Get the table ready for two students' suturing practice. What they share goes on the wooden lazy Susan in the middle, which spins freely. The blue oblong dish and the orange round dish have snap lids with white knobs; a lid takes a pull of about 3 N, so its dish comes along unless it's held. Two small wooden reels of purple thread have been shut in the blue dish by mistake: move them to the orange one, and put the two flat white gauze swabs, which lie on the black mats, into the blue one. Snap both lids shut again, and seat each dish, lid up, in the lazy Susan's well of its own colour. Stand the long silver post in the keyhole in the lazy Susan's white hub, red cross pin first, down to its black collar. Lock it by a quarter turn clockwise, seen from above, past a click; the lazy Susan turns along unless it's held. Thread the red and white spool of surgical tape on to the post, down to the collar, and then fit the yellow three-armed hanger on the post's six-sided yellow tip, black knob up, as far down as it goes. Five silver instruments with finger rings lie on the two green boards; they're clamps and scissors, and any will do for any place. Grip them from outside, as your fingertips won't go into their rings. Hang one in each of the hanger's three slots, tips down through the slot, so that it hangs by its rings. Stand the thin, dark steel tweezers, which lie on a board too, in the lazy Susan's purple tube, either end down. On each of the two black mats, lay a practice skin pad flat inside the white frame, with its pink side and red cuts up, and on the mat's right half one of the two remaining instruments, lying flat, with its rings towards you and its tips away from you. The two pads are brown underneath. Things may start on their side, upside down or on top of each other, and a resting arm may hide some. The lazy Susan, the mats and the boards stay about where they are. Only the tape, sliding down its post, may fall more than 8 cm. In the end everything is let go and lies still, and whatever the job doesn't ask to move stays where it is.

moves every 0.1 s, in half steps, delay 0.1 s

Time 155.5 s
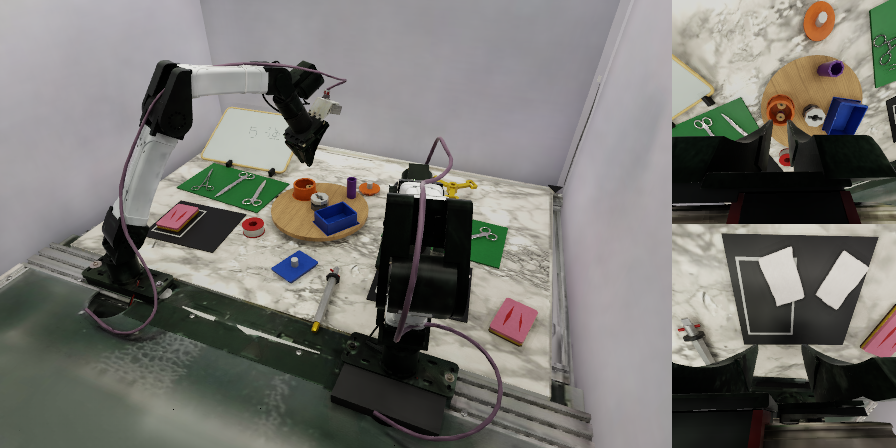C535 R538651411510592538596501471072 L485631508536588532566500425026

R505506507 L500492500
R506498508504502498500 L497494499
R505494511 L497494499
R505494511 L499494498
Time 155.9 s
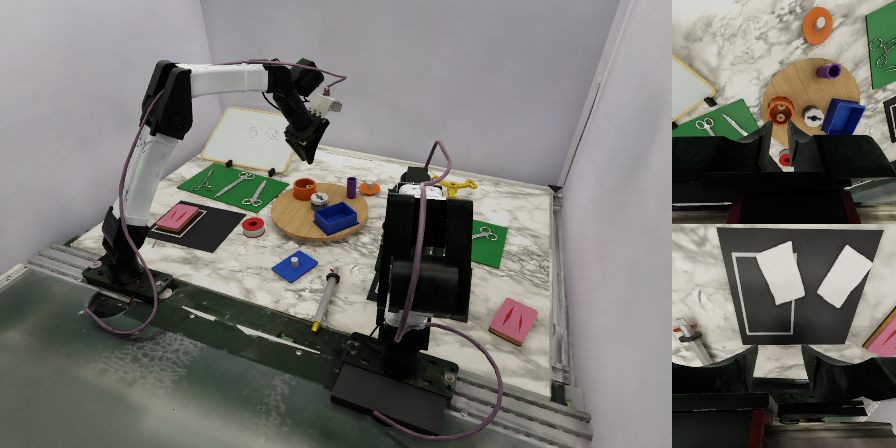C535 R538653410511592537595501470072 L485631508537587533566500425026

R503494512 L499494498
R503494512 L499494498
R503494512 L497494499
R503494512 L497496499
R503494512 L499496498
R504494509 L499496498
R503496507 L499496498
R502496506 L497496499
